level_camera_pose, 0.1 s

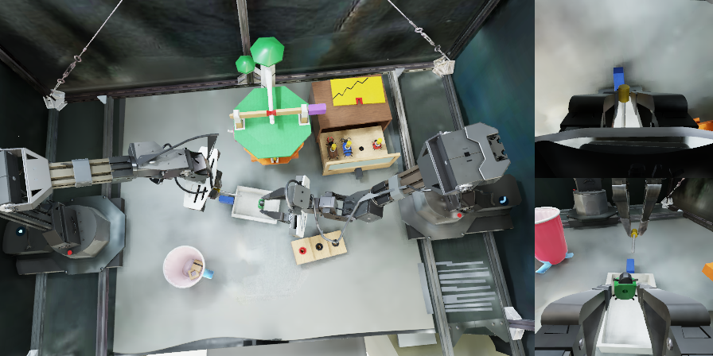R -21 939 206, -93 34 13, 14 0 99, 26. L -143 924 242, 13 99 2, 23 -5 97, 11. Camera 1019, -1 96 28, 100 1 0
R495735301407534513514500599026 L464731311513599502523495597011

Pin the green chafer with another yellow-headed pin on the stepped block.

R496739301407533514516501599000 L467734306511599501515497599000
